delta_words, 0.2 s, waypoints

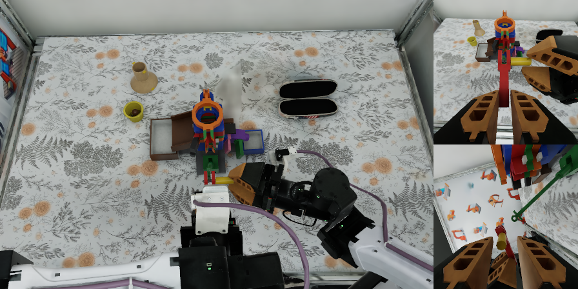R 29 646 216, -95 9 31, 1 96 -26, 35. L -17 641 153, -4 65 76, 100 0 5, 13. Camera 845, -1 91 42, 100 1 0

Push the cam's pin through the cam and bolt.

R left 2 up 4 away 1 tipleft 1 open 1 L close 13
